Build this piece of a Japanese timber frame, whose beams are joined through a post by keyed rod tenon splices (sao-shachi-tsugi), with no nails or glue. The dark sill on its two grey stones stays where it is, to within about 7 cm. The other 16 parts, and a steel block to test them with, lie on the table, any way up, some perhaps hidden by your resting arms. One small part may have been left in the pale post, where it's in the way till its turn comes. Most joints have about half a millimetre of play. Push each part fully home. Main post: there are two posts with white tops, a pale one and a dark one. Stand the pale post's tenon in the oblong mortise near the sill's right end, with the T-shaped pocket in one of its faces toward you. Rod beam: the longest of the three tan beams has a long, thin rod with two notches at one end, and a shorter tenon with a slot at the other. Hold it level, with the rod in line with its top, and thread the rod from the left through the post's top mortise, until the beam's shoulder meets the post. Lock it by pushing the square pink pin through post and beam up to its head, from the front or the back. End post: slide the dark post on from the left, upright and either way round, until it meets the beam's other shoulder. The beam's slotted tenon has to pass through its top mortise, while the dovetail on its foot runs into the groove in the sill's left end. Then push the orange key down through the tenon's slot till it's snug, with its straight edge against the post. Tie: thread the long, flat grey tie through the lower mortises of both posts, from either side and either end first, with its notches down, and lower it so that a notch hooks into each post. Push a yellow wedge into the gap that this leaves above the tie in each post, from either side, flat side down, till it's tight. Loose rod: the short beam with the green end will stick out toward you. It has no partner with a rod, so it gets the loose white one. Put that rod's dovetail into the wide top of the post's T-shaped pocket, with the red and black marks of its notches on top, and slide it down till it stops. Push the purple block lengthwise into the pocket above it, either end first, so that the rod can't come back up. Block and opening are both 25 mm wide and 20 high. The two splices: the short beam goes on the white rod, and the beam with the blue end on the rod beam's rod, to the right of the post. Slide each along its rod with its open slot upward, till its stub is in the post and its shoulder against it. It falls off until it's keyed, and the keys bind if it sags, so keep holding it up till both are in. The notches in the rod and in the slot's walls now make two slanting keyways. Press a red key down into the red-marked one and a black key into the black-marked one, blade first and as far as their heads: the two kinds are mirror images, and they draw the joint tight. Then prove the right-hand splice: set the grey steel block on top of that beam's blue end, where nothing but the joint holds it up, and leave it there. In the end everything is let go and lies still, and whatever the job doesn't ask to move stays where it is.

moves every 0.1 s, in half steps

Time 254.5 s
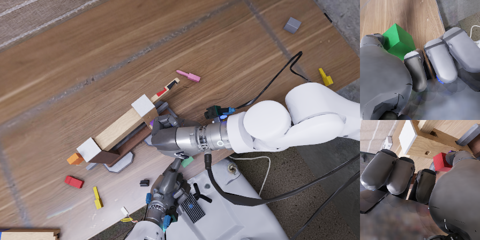C578 R488649280464571561589506545015e617609259 L502670259566504575502600493038e458623128

R485510487505492495490
R493504495
R497502496
hold
